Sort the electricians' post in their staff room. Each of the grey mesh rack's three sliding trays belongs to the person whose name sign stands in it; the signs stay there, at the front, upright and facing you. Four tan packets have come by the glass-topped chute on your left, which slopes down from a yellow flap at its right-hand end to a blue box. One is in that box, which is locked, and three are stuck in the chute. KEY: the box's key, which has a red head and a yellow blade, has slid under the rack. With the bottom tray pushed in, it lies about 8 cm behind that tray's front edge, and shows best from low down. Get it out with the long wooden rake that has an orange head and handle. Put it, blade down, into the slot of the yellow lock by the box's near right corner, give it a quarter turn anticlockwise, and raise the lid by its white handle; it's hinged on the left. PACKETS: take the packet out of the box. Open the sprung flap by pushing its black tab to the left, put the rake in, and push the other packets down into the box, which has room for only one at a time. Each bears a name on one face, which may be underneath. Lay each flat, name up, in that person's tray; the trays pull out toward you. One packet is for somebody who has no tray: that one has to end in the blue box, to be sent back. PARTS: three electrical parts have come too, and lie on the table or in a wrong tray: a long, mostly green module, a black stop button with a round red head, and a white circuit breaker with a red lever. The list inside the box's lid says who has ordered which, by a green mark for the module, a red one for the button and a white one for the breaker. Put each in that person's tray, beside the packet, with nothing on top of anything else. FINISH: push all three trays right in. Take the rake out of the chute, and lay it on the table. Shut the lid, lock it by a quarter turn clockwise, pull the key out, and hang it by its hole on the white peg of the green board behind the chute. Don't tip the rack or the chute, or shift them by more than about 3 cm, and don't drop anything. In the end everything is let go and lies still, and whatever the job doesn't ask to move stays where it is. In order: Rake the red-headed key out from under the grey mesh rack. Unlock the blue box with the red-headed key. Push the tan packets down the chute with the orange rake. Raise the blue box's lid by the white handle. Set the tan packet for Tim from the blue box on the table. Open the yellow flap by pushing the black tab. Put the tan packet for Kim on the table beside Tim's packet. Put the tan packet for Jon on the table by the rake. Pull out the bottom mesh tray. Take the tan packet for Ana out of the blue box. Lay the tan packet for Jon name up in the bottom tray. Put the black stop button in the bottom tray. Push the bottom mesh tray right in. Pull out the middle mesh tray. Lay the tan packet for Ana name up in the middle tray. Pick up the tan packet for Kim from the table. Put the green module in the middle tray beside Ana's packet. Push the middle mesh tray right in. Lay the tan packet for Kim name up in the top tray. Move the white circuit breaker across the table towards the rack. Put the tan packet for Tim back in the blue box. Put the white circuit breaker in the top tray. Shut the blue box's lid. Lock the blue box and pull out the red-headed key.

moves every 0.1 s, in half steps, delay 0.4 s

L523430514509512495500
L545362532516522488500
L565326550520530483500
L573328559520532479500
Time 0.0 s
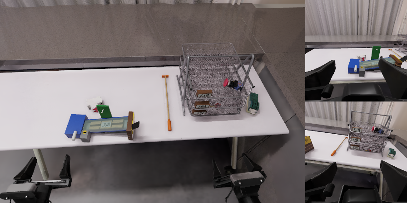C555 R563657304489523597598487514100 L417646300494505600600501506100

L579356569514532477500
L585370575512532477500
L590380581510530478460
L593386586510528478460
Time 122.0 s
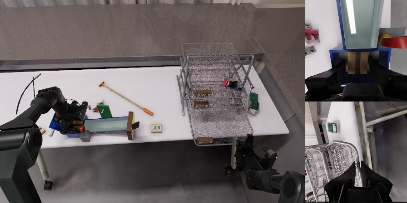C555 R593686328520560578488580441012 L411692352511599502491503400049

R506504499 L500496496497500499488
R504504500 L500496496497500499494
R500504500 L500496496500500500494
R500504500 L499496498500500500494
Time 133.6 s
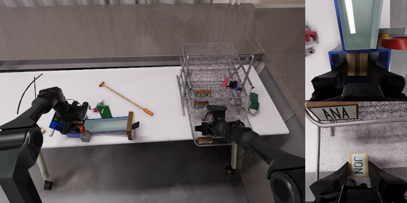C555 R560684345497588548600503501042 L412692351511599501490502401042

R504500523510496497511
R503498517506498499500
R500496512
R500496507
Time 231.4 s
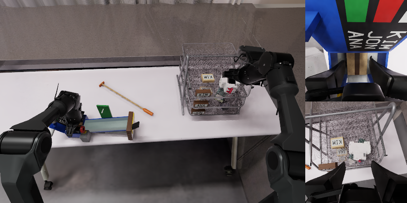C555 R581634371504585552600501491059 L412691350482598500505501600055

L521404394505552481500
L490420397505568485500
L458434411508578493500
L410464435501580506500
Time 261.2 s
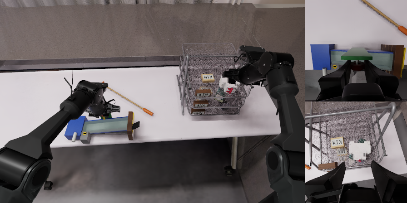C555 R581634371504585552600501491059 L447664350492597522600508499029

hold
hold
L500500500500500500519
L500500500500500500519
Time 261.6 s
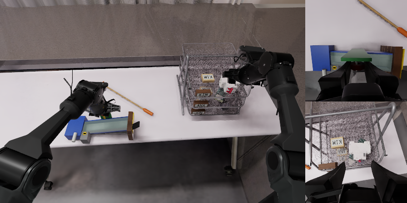C555 R581634371504585552600501491059 L447664351493597523600508499029

L500500500500500500516
hold
hold
hold
hold
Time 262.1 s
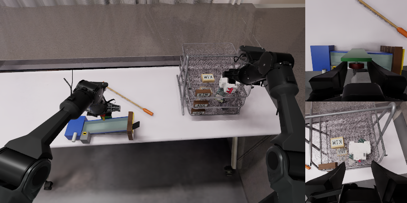C555 R581634371504585552600501491059 L447664351493597523600508499047

L500498500
L501496502
L500480488
L499462475497500502500
L497454444
L497454418494500501500
L503456419497500499500
L504462432498498501500
L503478459
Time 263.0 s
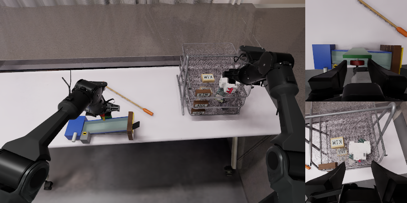C555 R581634371504585552600501491059 L447660348493597523600508499047

L502494476
L499506487
L497508490
L498508492
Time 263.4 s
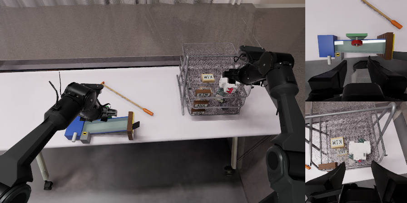C555 R581634371504585552600501491059 L448652338494597525600507498047

L496508493
L497508495
L498506497
L499504498
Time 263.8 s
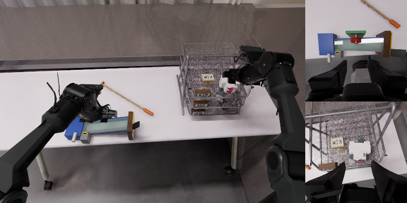C555 R581634371504585552600501491059 L448652337494597524600507499047

hold
hold
hold
hold
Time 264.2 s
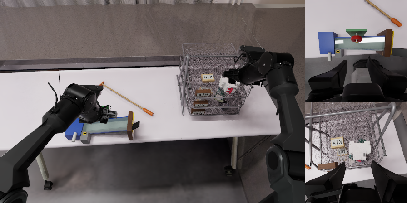C555 R581634371504585552600501491059 L447652336493597523600508499047

hold
hold
hold
hold
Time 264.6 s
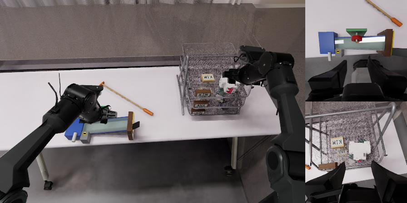C555 R581634371504585552600501491059 L447652336493597523600508499047

hold
hold
hold
hold
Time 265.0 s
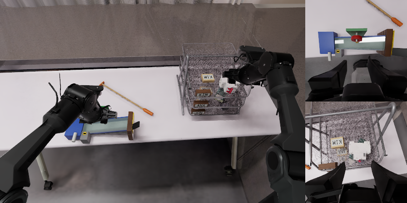C555 R581634371504585552600501491059 L447652336492597523600508499047

hold
hold
hold
hold
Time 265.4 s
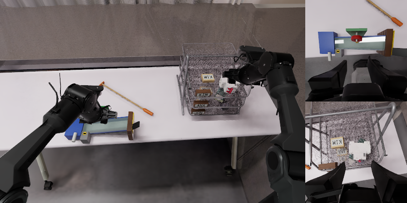C555 R581634371504585552600501491059 L447652336492597523600508499047

done
